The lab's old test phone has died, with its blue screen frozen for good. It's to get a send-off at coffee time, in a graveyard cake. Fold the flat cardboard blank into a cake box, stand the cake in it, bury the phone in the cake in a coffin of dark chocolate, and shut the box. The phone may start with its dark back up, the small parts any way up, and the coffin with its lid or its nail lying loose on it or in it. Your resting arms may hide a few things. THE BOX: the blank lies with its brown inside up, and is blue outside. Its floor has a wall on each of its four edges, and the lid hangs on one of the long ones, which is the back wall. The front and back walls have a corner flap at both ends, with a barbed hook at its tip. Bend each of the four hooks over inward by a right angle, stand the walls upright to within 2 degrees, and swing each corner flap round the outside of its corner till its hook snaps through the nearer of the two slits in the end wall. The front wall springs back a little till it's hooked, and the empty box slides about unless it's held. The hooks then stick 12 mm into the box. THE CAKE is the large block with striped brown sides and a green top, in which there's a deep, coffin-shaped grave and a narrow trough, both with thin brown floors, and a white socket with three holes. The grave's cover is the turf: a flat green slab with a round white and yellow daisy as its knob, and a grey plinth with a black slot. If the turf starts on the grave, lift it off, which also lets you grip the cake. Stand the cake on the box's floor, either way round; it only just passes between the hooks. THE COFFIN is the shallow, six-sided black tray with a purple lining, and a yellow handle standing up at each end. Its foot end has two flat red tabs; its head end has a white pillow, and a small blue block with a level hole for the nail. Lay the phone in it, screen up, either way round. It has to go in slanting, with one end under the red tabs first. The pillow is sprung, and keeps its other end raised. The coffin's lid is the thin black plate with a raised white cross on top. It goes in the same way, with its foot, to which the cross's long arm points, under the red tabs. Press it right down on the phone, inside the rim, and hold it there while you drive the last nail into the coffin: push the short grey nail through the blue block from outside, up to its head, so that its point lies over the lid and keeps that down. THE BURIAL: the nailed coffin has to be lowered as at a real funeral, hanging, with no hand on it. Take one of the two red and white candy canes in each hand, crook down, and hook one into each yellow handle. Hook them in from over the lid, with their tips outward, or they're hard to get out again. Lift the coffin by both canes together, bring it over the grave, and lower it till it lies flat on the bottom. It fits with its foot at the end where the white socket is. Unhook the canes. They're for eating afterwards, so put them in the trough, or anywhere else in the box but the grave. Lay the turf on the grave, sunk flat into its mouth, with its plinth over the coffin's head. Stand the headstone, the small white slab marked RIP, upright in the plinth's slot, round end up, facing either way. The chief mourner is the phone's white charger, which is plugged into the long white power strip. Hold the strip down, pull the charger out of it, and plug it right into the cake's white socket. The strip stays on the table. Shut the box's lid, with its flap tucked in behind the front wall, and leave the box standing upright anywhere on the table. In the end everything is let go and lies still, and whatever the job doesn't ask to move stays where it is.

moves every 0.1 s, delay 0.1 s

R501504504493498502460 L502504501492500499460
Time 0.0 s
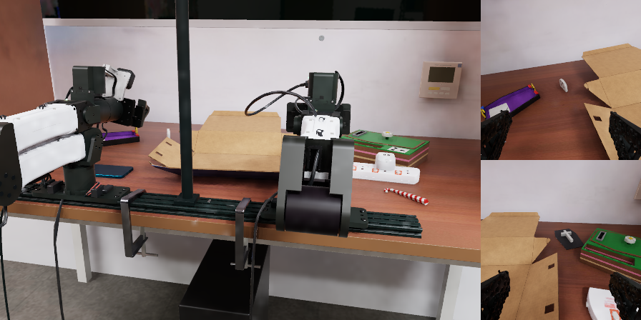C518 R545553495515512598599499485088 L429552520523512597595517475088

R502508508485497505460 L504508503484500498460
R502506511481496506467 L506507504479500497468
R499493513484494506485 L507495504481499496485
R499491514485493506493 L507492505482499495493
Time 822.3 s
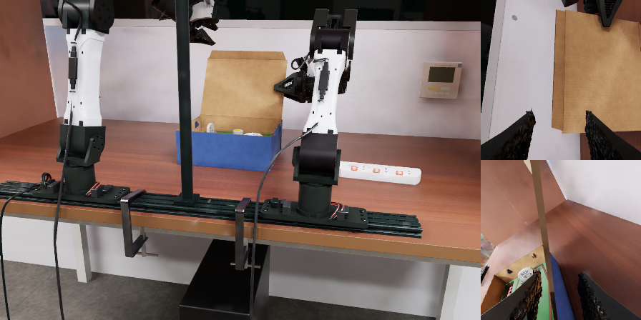C518 R527548566410516540543547577031 L482510566570551550485579441045

R501486500503502498500
R502486501503502498500
R501487500503502498500
R501487500502502498500
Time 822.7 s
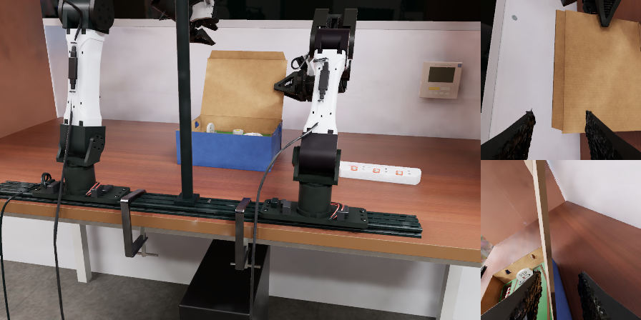C518 R528547566410516541543546578031 L482510566570551550485579441045

R501487500502501498500
R501486500503501498500
R502485501504501497500
R502484502505501497500
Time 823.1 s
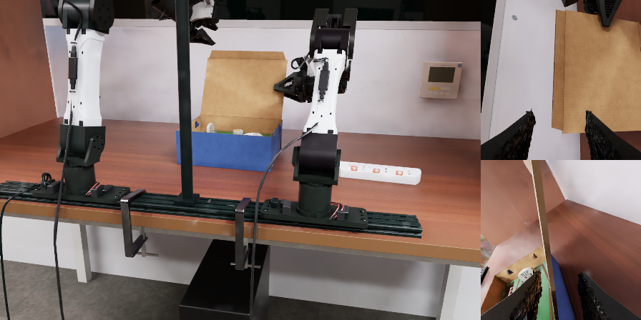C518 R527548566410516540543549576031 L482510566570551550485579441045

R502484503506501497500
R502483504507502497500
R502483503507502497500
R502485501504501497481
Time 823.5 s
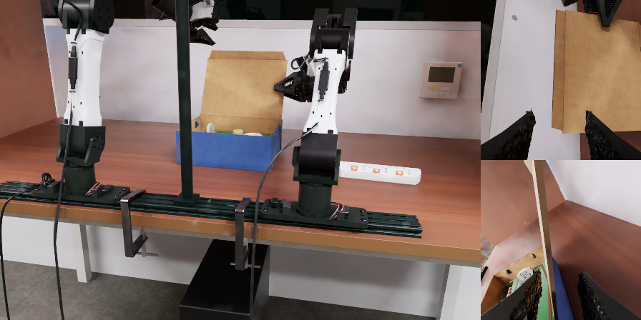C518 R528547566410515541543546578031 L482510566570551550485579441045

R501487500502501498481
R502486502504501497491
R502484504506502497500
R502484504506502497500
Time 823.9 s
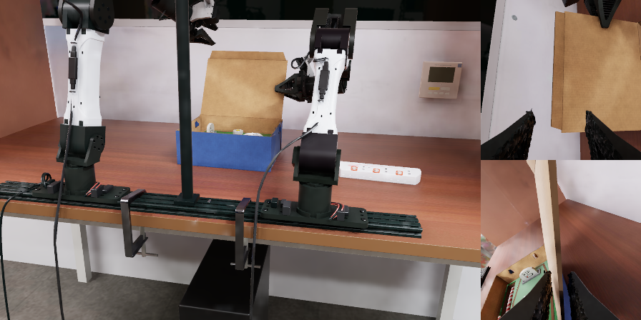C518 R527548566410516540543549576013 L482510566570551550485579441045

R502485503505502497500
R502485498507502497500
R501484495512502496500
R500483491513502496500
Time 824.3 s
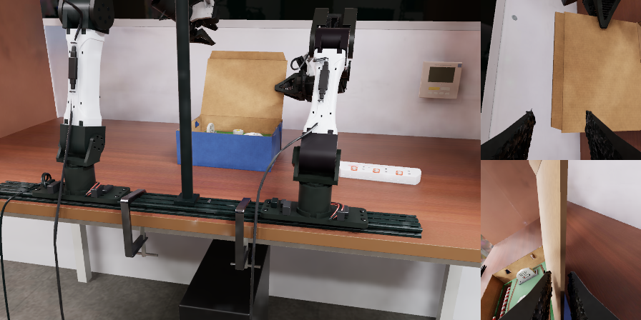C518 R527547566410515541544541580013 L482510566570551550485579441045

R500483490511502496500
R499483491508501497500
R499482490510500498500
R499481490512500497500
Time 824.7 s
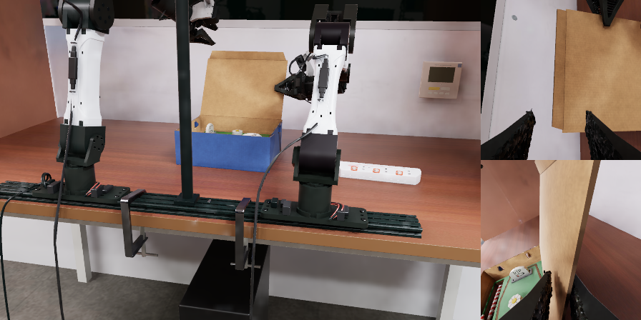C518 R527547564411515544546534582013 L482510566570551550485579441045

R499480489510499498500
R499480491508499499500
R499480494507499499500
R500480495506499499500
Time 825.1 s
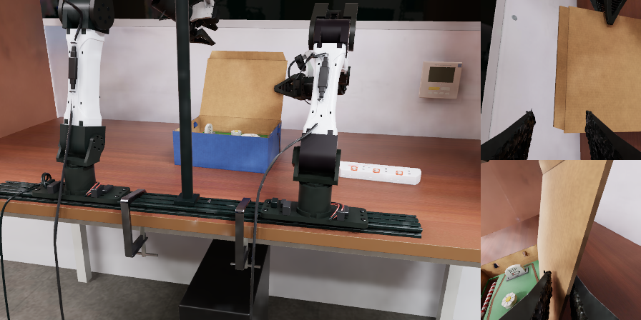C518 R527547562412514546547529583013 L482510566570551550485579441045

R500480495505499499500
R500480495505499499500
R500480496506499499500
R500480496506499499500
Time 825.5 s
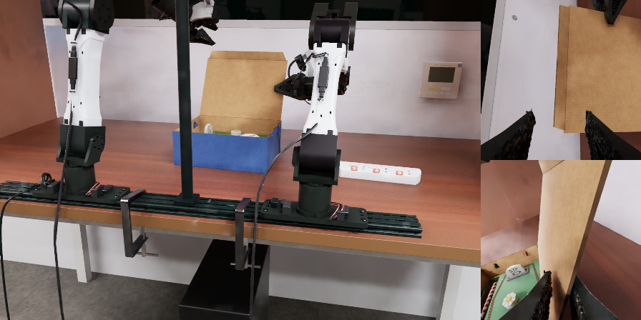C518 R527547562412514545547529583013 L482510566570551550485579441045

R500480496506499499500
R500480496506499499500
R500480496506499499500
R500480496506499499500
R500480496506499499500
R500482497506499499500
R500485497505499499500
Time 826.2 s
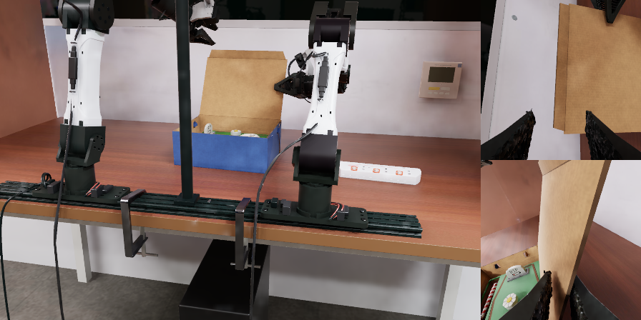C518 R526545562412513546548528583013 L482510566570551550485579441045

R500492498503499500500
R500497499
R500498499
R500498499
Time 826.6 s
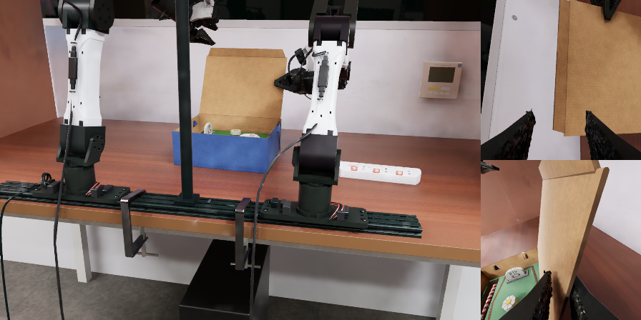C518 R526543561412513546548525584013 L482510566570551550485579441045

R500498499
R500498499
R500498499
R500498499
R500498499
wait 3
R500501500
R500504502
R501506502
R501506502
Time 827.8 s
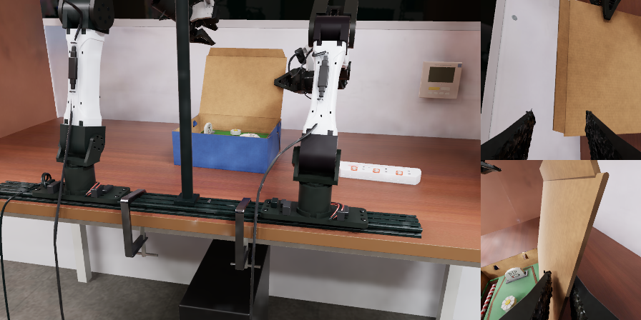C518 R526542561412512546547523585013 L482510566570551550485579441045

R501507502
R500507502
R500507502
R500507502
R501507502
R501507502
R501507502
R500507502
R500507502
R500507502
R501507502
R501507502
R501509503 L502502508497501500500
R501510504 L503503514495502501500
R501510504 L504504517495502501500
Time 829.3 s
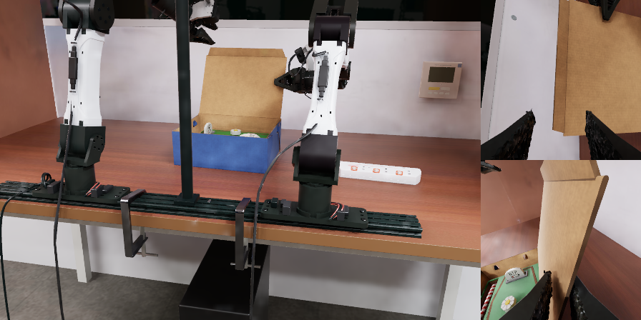C518 R526542561412512546547523585013 L482509566570551549485579440045

R501512504 L504512520494502501500
R501512504 L504515518494503501500
R501513505 L504512517495503501500
R501514505 L504511515496503501500
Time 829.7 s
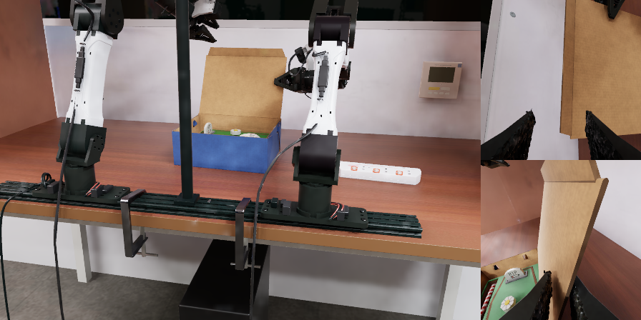C518 R526542561412511545547522586013 L483509571570555546483575436045

R502515505 L504510514497503501500
R502515505 L503511511497502500500
R502514505 L502512508498502500500
R501511504 L501512506
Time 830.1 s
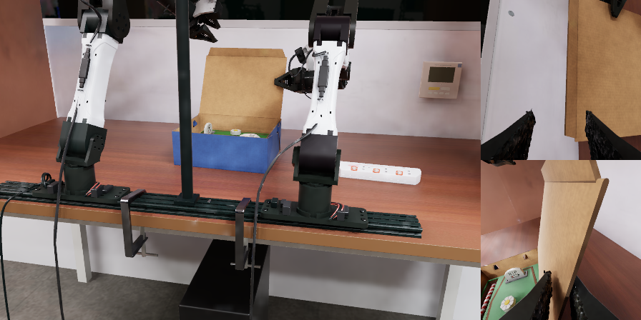C518 R526542561412511545547522586013 L483509573570556544482574435045

R500508503 L501512506
R500507502 L501512506
R501507502 L501512506
R501507502 L502512506
R501507502 L502512506
R501507502 L501512506
R501507502 L501512506
R501507502 L501512506
R501507502 L501512506
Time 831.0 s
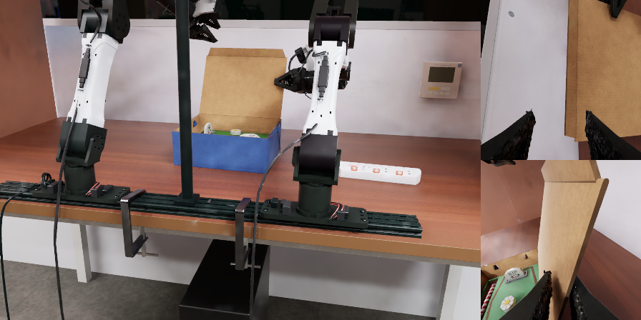C518 R526542561412511545547522586013 L483509573571555544482574435045

R500507503 L502512506
R501506503 L502511506
R501506503 L502510505
R501506503 L501509505
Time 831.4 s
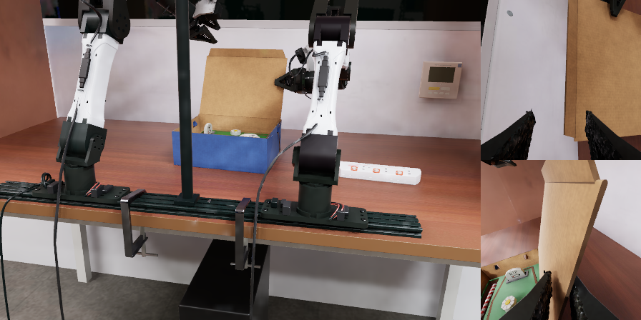C518 R527542561412511545547523585013 L483510573571556543482574435045

R500506503 L501508505
R501506503 L501508505
R500505503 L501508505
R500503503 L502508505
R500503502 L501508505
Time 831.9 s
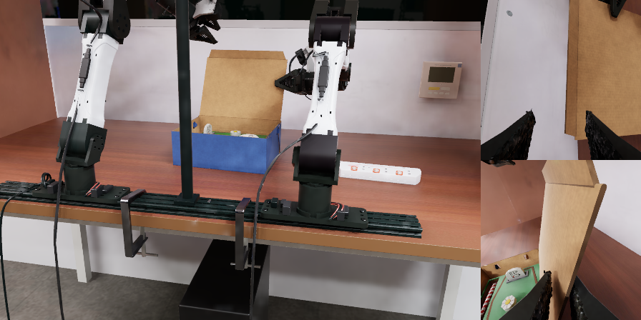C518 R527543561412511545547524585013 L483510573571556543482574435045

R500503502 L501508505
R500503502 L501508504
R500503502 L501508504
R500503502 L501508504
R500503502 L501508504
R500502502 L501508504
R500502502 L501508504
R500502502 L501506504
R500502502 L501502502
R500502502
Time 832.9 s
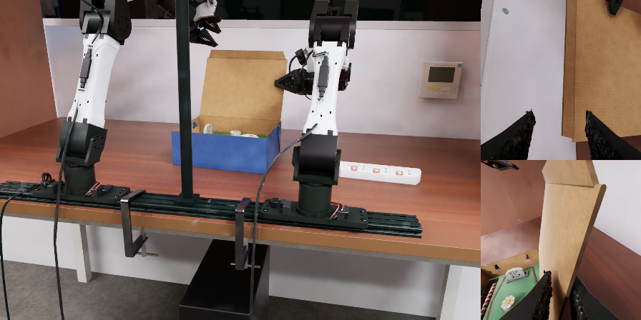C518 R527543561411511545547524585013 L483512574571557542481572434045

R500502502
R500502502
R500501502
R500501502
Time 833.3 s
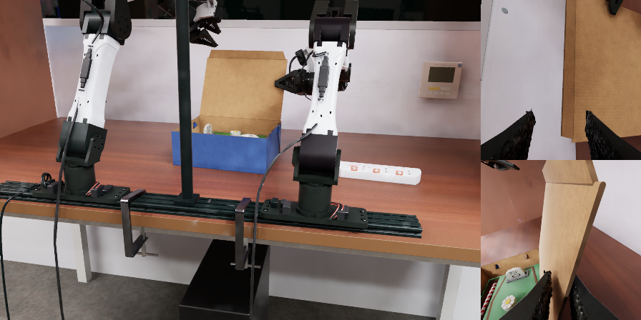C518 R527543562411511545546524585013 L484512574571557542481572434045

R500501502
R500501502
R500501502
hold
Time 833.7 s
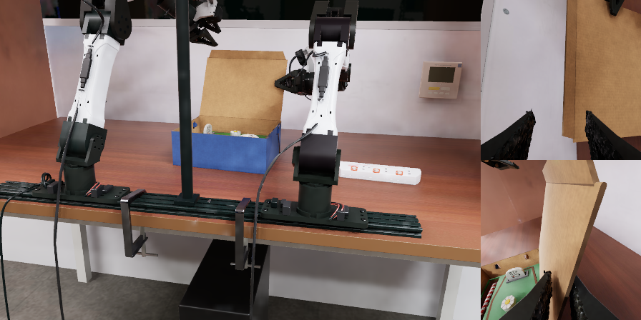C518 R527543562411511545546524586013 L484512574571556542481573434045

hold
R501501501
R501501501
hold
R501501501 L499506506
L498513513
L498517518500501500500
L497519517
L499513512
